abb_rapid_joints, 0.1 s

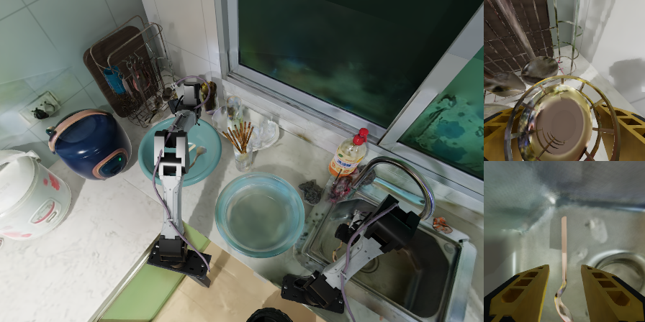R joints -33 127 38 15 -7 -18, 271 -376 -145, 30 -3 -95, -24 -97 -4, 43. L joints 11 143 115 -7 -29 -19, 629 432 96, 62 61 -50, 70 -71 0, 77. Camera -118 -31 981, 49 13 -86, 24 -97 -1
T_ROB_R: MoveAbsJ [-32.8,127.3,37.8,15.1,-7.2,-17.7], vmax, fine, tool0;
T_ROB_R: g_MoveTo 43.1;
T_ROB_L: MoveAbsJ [11.0,142.6,114.8,-7.2,-28.5,-18.6], vmax, fine, tool0;
T_ROB_L: g_MoveTo 77.0;

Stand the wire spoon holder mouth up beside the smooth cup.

T_ROB_R: MoveAbsJ [-31.7,130.5,40.8,14.1,-6.1,-16.9], vmax, fine, tool0;
T_ROB_R: g_MoveTo 41.9;
T_ROB_L: MoveAbsJ [10.9,142.3,114.3,-6.5,-29.5,-18.7], vmax, fine, tool0;
T_ROB_L: g_MoveTo 78.1;
